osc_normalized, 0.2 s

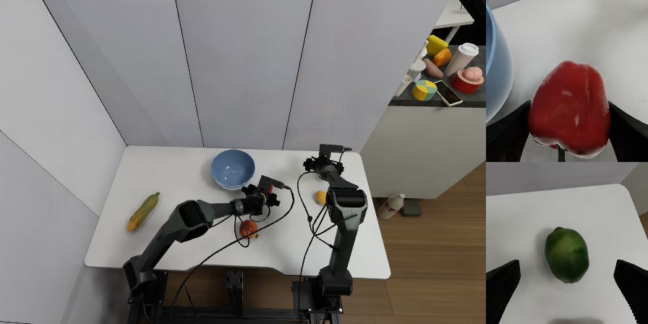R 503 -367 99, 50 -31 -81, -27 -94 19, 99. L 381 -97 66, 63 -16 -76, -35 -93 -9, 71. Camera -170 -36 1091, 57 3 -82, 4 -100 0

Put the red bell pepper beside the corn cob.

[0.000, 0.000, 0.000, 0.000, 0.000, 0.000, -1.00, 0.002, -0.004, 0.027, 0.000, 0.000, 0.000, 0.37]
